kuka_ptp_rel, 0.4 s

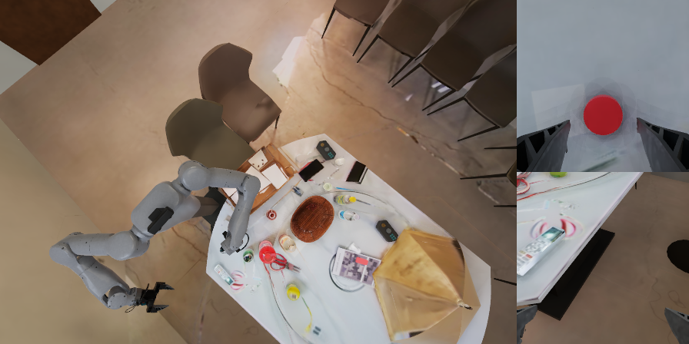R joints 7 49 -32 -121 50 7 34, 261 -398 185, 76 31 -57, 39 -92 3, 82. L joints 39 -59 -11 -100 10 54 -68, 322 11 40, -3 -17 -98, -98 18 0, 45. Camera 313 286 1427, -10 11 -99, 76 64 0

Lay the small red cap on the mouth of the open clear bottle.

L: PTP_REL {A1 1.93, A2 -1.57, A3 0.25, A4 2.95, A5 0.44, A6 -1.54, A7 2.06}
L: GRIP(45.6)
